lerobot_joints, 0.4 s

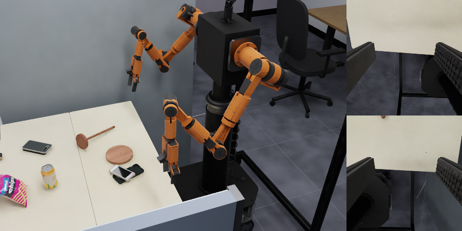R joints 123 -67 -84 -116 30 133 9, 378 -390 197, 26 4 -96, 1 -100 -4, 72. L joints -120 -87 104 -111 -12 137 -21, 461 410 218, 3 3 -100, 2 -100 -3, 72. Torso joints 30. Base. Camera 890 1482 1319, -32 -76 -56, -92 38 0
{"right_j1.pos": 122.7, "right_j2.pos": -67.3, "right_j3.pos": -84.0, "right_j4.pos": -115.9, "right_j5.pos": 30.2, "right_j6.pos": 133.2, "right_j7.pos": 8.5, "right_grip.pos": 99, "left_j1.pos": -120.0, "left_j2.pos": -86.6, "left_j3.pos": 104.4, "left_j4.pos": -110.9, "left_j5.pos": -12.0, "left_j6.pos": 137.2, "left_j7.pos": -21.0, "left_grip.pos": 99, "t1.pos": 30.0, "forward.pos": 0.0, "left.pos": 0.0, "turn_left.pos": 0.0}

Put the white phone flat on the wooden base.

{"right_j1.pos": 122.7, "right_j2.pos": -67.3, "right_j3.pos": -84.0, "right_j4.pos": -115.9, "right_j5.pos": 30.2, "right_j6.pos": 133.2, "right_j7.pos": 8.5, "right_grip.pos": 99, "left_j1.pos": -119.9, "left_j2.pos": -86.6, "left_j3.pos": 104.4, "left_j4.pos": -110.9, "left_j5.pos": -12.0, "left_j6.pos": 137.2, "left_j7.pos": -21.0, "left_grip.pos": 99, "t1.pos": 30.0, "forward.pos": 18.0, "left.pos": -6.3, "turn_left.pos": 0.0}
